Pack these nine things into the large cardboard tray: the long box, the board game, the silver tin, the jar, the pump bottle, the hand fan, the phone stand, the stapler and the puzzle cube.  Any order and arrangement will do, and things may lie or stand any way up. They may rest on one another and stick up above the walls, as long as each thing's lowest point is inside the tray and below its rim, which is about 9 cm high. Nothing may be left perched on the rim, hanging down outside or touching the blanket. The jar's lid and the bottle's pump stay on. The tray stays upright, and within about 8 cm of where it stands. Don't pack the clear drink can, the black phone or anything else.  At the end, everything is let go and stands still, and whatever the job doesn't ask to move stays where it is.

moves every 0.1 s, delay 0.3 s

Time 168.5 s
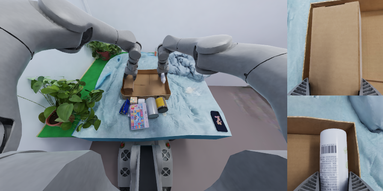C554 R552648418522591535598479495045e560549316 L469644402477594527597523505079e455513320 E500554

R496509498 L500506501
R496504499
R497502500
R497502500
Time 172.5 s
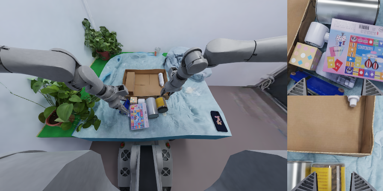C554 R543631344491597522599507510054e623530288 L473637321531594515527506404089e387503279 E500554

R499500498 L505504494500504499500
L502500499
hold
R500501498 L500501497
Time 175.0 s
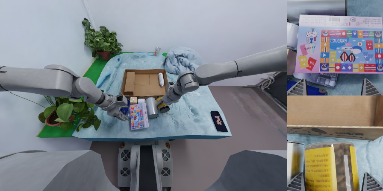C554 R542653337489597520599509511093e621530291 L474643311535593510513505401089e384508274 E500554

R501501500500501500495
R501501500500501500495
R501500500500500500491
R501501499500500500491
R501501499500500500491
R500501499500500500495
R500500499500500500495
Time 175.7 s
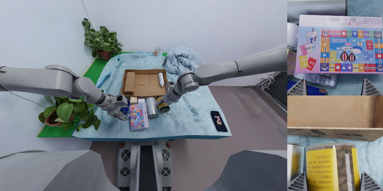C554 R542653337489597520599509511085e621530291 L474643311535593510513505401089e384508274 E500554

R500500499500500500495
R500501499500500500506
hold
hold
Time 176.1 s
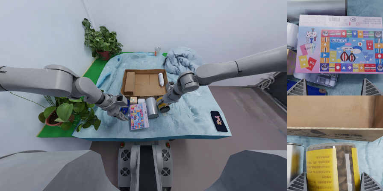C554 R542653337489597520599509511085e621530290 L474643311535593510513505401089e384508274 E500554

R500495498
R500490497
R500478497
R499471497e503480496
R499455497501503498500e502473497
R498440500503504496500
R496438510504505497500
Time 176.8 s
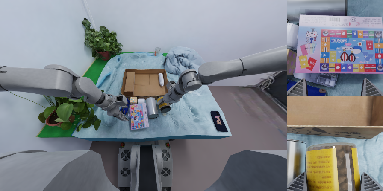C554 R543647335489598519599509510085e622526289 L474643311535593510513505401089e384508274 E500554

R497444517504505497500
R498459533504505496500e484465515
R498473545504505496500e475465524
R499484562505505495500
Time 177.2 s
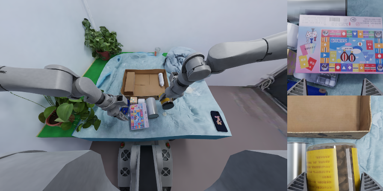C554 R543629334495598521600504504085e622518289 L474643311535593510513505401089e384508274 E500554

R499493568504505495500
R497506563503505496500
R497516555502505496500
R496532538501503498500e468511525
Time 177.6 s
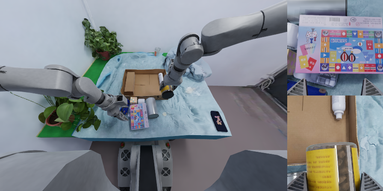C554 R544620354503597526600497496085e613508297 L474643311535593510513505401089e384508274 E500554

R494545526e474518520
R497552514
R497553507
R498542500
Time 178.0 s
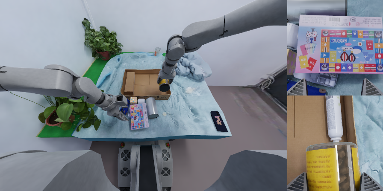C554 R544628373509596528599494490085e602512308 L474643311535593510513505401089e384508274 E500554

R497529500
R497517501
R498512501
R498505502
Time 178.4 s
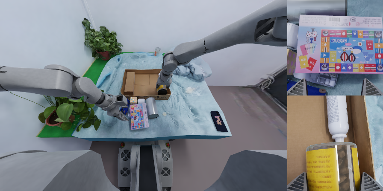C554 R544646376509596528599493490085e597521312 L474643311535593510513505401089e384508274 E500554

R498501503
R498499503
R497499503
R497499502
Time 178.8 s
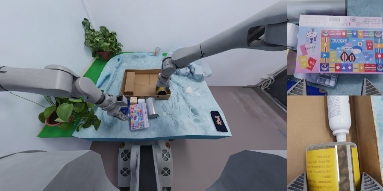C554 R544651375509596527599493490085e596524312 L474643311535593510513505401089e384508274 E500554

R497498502
R498498502
R498499502
R498499501
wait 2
R499499501500500500514
R499499501500500500509
R500500500500500500505
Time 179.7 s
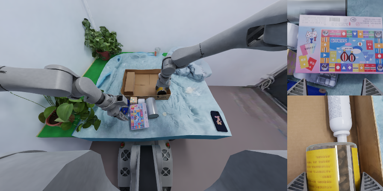C554 R544651376509596528599493490085e596524312 L474643311535593510513505401089e384508274 E500554

hold
hold
hold
R500493500
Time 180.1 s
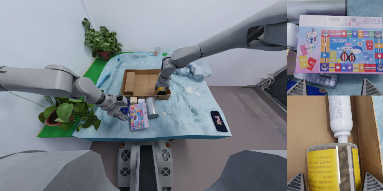C554 R543651376509596528599493490094e596523312 L474643311535593510513505401089e384508274 E500554

R500487500
R498471499500499500500
R497459498500498501500
R494460495501498502500
R494467489501498503500
R488481473501497504500
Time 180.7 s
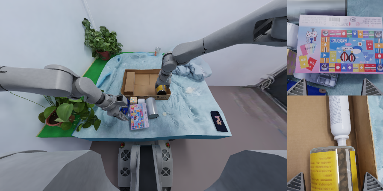C554 R543643376509595529599493492094e597520311 L474643311535593510513505401089e384508274 E500554

R484491461502496504500
R481500448503495504500
R479502440503495505500
R477502436502495505500
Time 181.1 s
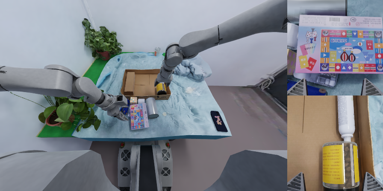C554 R538632369503595531600498496094e603513307 L474643311535593510513505401089e384508274 E500554

R476502436502495505500e502493497
R479507443502495504500e493494504
R480509452502495504500
R487511466500497503500
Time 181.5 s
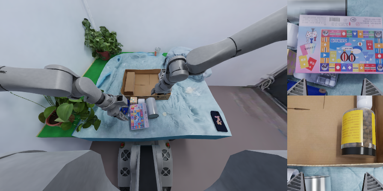C554 R529633346494594535600505504094e608513304 L474643311535593510513505401089e384508274 E500554

R494512475e483497511
R499508487e485493509
R500503495
R502502498
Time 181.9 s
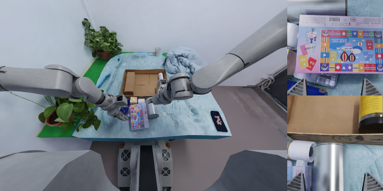C554 R522636330487592537599510509094e605513306 L474643311535593510513505401089e384508274 E500554

R502502498
R503502498
R503502498
R502501499
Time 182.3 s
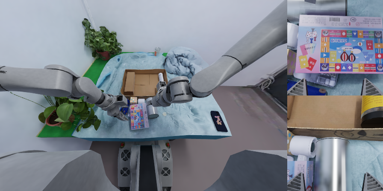C554 R521637328487592536599510510094e602511308 L474643311535593510513505401089e384508274 E500554

hold
hold
hold
R500506501
R501511501
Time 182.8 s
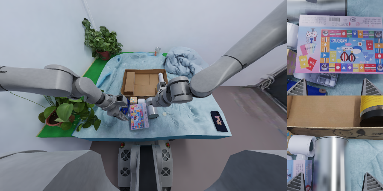C554 R521637328488592536599509509094e601511308 L474643311535593510513505401089e384508274 E500554

R501521503e485505510
R499529505e481509512
R499529505
R499528503
R499521502
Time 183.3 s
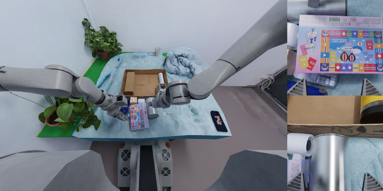C554 R522643329488592536599510509094e599513310 L474643311535593510513505401089e384508274 E500554

R499515501
R499508501e491502504
R499503500e493498503
hold
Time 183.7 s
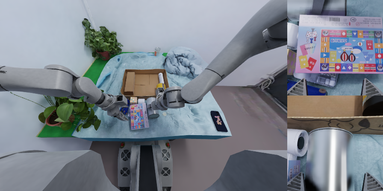C554 R522652330488593536599509509094e595518313 L474643311535593510513505401089e384508274 E500554

hold
hold
hold
R500500501501500500495
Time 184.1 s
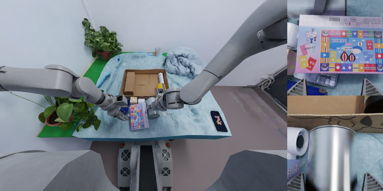C554 R522653330488593536599510509094e593518313 L474643311535593510513505401089e384508274 E500554

R500500501501500500495
R500500499500500500493
R500501499500500500493
R500501499500500500493
R500500499500500500493
R500500499500500500495
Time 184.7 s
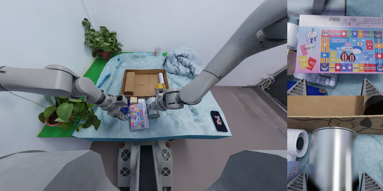C554 R522653331488592537599510509085e593518314 L474643311535593510513505401089e384508274 E500554

R500500499500500500495
R500500500500500500507
hold
hold
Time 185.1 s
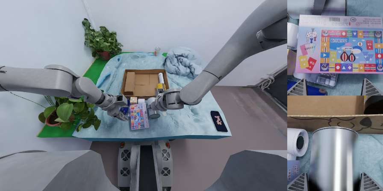C554 R522653331488592537599509509083e593518314 L474643311535593510513505401089e384508274 E500554

hold
R500495500
R500490500
R500479501
R499470502
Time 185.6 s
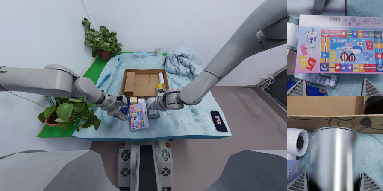C554 R522653330488592537599509509083e593518313 L474643311535593510513505401089e384508274 E500554

R498454504501501499500
R499442504502501498500e506456487
R500441512502501498500e509456483
R501445520502501498500
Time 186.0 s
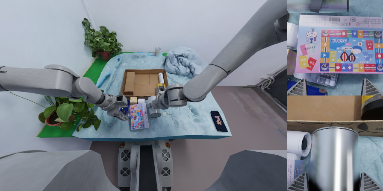C554 R522645330489593536599509509084e596511311 L474643311535593510513505401089e384508274 E500554

R503460536503501498500
R505473550503502497500
R507486561502502497500
R507493567502502498500e500509504
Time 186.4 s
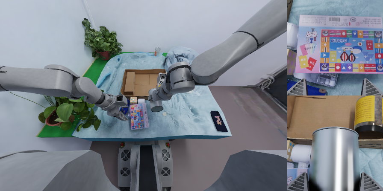C554 R523625334492593537600505508084e599498306 L474643311535593510513505401089e384508274 E500554

R507497568502502498500e498515508
R508500567501502498500
R508500566501501497500
R506499566501501498500
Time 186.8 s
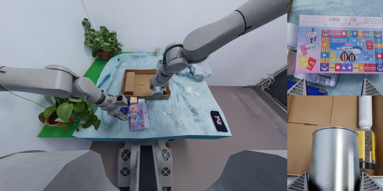C554 R526620358497592540600501505084e599496305 L474643311535593510513505401089e384508274 E500554

R505499565501501498500e483524516
R506500565501501498500e480530517
R509509561501502497500
R506513558501502497500
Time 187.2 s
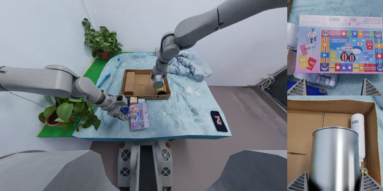C554 R530619385501591542600497503084e593502310 L474643311535593510513505401089e384508274 E500554

R500527544
R498540532e475549510
R498552515e483551505
R499559503
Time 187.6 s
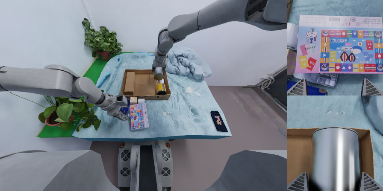C554 R534624411507590544600493500084e583517317 L474643311535593510513505401089e384508274 E500554

R496546498
R497531500
R498518501
R499512501
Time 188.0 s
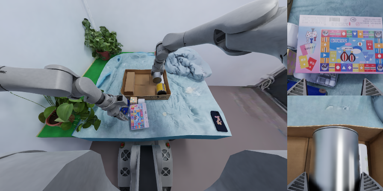C554 R534641415507590543600492501084e577531319 L474643311535593510513505401089e384508274 E500554

R499505502
R499502502e499506499
R499500502
hold
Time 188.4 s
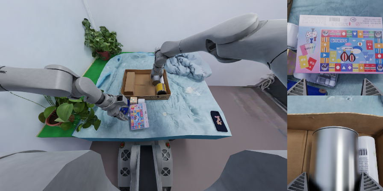C554 R534649415506590543600493501084e575536318 L474643311535593510513505401089e384508274 E500554

hold
hold
hold
hold
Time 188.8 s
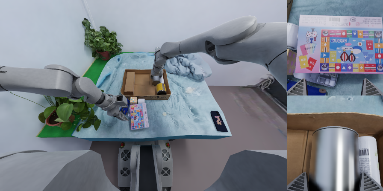C554 R534649416506590543600493501084e575537318 L474643311535593510513505401089e384508274 E500554

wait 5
R500500500500500500514
R500500500500500500509
hold
hold
hold
hold
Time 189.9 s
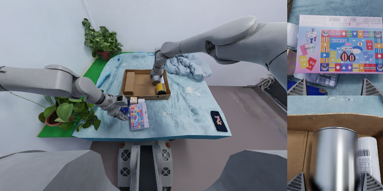C554 R534649416506590543600493501093e575537318 L474643311535593510513505401089e384508274 E500554

R499493500
R499486500
R495469500499495500500
R493457500499490499500
R493459496500488499500
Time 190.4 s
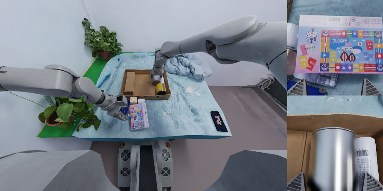C554 R534647416507590543600492501093e576535318 L474643311535593510513505401089e384508274 E500554

R493469490500488500500
R495484482499487500500e521484495
R497493478499486499500e522490494
R492498460498482499500
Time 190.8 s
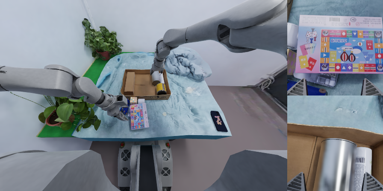C554 R532634414502590543599491514093e579527318 L474643311535593510513505401089e384508274 E500554

R489498447497477498500
R489499437497474498500
R488498433497473498500e534490483
R487499429497472498500e532496483
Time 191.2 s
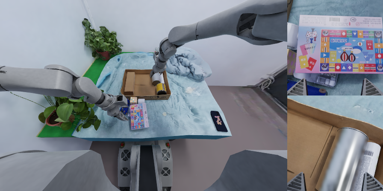C554 R530632402495591540592489537093e589521315 L474643311535593510513505401089e384508274 E500554

R487500428497472498500
R487500428497472498500
R489500428496472497500
R488500428496472497500e514500490
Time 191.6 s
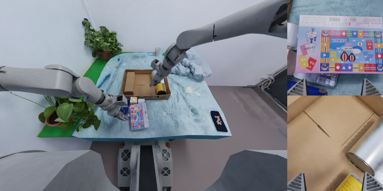C554 R525632376484593533570487570093e600516309 L474643311535593510513505401089e384508274 E500554

R488500429497472497500e512503491
R490502435497475498500
R491501443497478498500
R494501460497482498500
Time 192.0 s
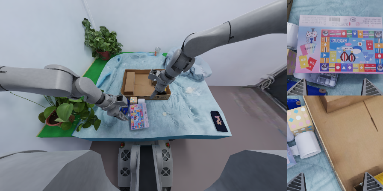C554 R520632348477595522537488592093e606514305 L474643311535593510513505401089e384508274 E500554

R497502471497484498500
R497507469498486498500e499505502
R494511461499488499500e498510503
R494512464498491499500
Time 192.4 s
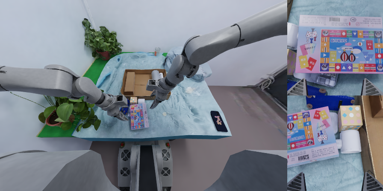C554 R516632330474596511508490599093e608514304 L474643311535593510513505401089e384508274 E500554

R496510476498492499500
R499507487499495499500
R500504491
R500502494
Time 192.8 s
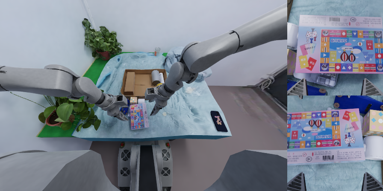C554 R514636319474596507493491599093e607515305 L474643311535593510513505401089e384508274 E500554

R500501496
R500501496
R500501496
R500501496
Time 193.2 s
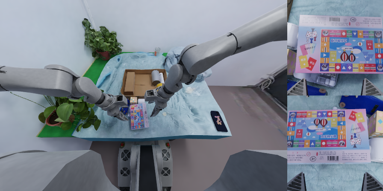C554 R514637317475597506490492599093e606516306 L474643311535593510513505401089e384508274 E500554

R500500497
R500500498
hold
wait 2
R500503498500500500477 L501504498500500500481
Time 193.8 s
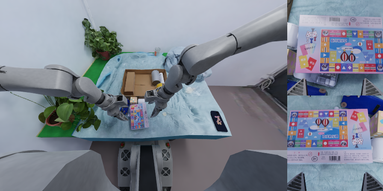C554 R514637316475597505490492599093e606516306 L474643311535593510513505401089e384508274 E500554

R500507497500500500477 L501507497500500500481
R499516495500500500491 L502515494500500499492
R498522495 L503521494
R498524498 L502524495
R497524500 L502524497
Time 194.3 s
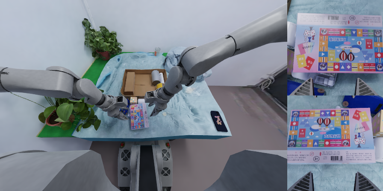C554 R514639315475597505490492599068e605517306 L474645310535593510513506401068e384509275 E500554

R495518501 L503519496
R494512501e496514503 L506513495
R492506503e495511503 L508506497
R492503504 L508503497
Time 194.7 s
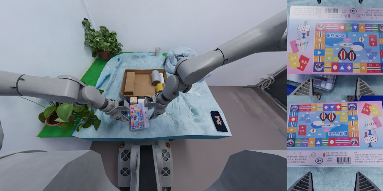C554 R513648313475597504490493599069e604523308 L475653310535593511514506401069e386512281 E500554

R495501504 L505501498
R495499503 L503500499
R496498503 L503500499
R496498503 L503500499
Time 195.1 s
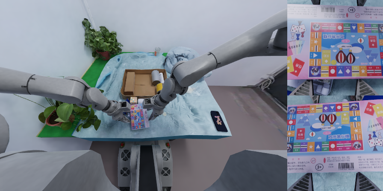C554 R512650313476597504490493599069e602526309 L477655309535593510514506401069e388513285 E500554

R496498503 L502499500
R496498503 L502499500
R496498504 L503499500
R496498503 L503499499
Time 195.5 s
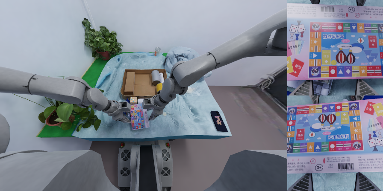C554 R512650313476597504490493599069e601526309 L477655309535593510513506401069e388513285 E500554

R496498503 L503499499
R496498503 L502499500
R496499503 L502499500
R496499503 L503499500
R496498503 L503499500
R496498503 L503499500
R496493503 L503494500
R496488503 L503489500
R496476503500501502500 L503475500499501500500
R496466502499501503500 L503464500499502501500
R497462503499503504500 L503458503499503502500
R497462503499504505500 L503457505499504503500
R497471504500503504500 L503468504499504503500
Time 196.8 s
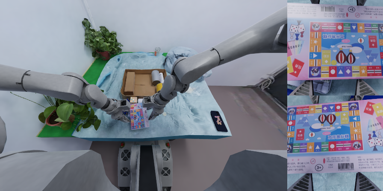C554 R511645312475597503490494599069e603523309 L477649309534594508513504401069e388510284 E500554

R496480504500502503500e511499492 L503479503500503502500
R496489502e506503495 L503490500
R497496501 L504496498
R497498500 L504498497
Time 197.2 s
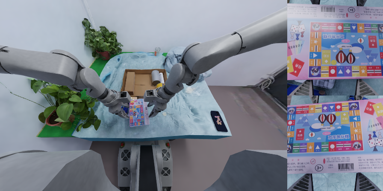C554 R511633312471596503495496600069e608518305 L477636310530595505509503400069e389501282 E500554

R497498501 L504498498
R497498501 L504498498
R497498501 L504498498
R497498501 L504498498
R497498501 L504498498
R497498501 L504498498
R497498501 L503498498
R497498501 L504498498
R497498501 L504499498
R497498501 L504499498
R498497508 L505498505
R499496514 L506496511
R502493533501501502500 L508494530499501499500
R504491546 L510492542
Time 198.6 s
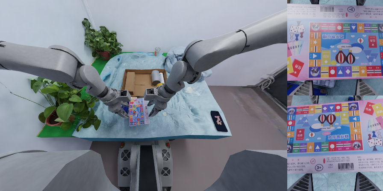C554 R511632312471596502495497600069e609518303 L477634310529596505508503400069e391498283 E500554

R506491558500502502500 L513493554499502501500
R507492563499502502500e501506500 L514494559
R508495565500502503500e498511503 L515496562e532500534
R508498563500502503500 L514498561498502501500e532507532
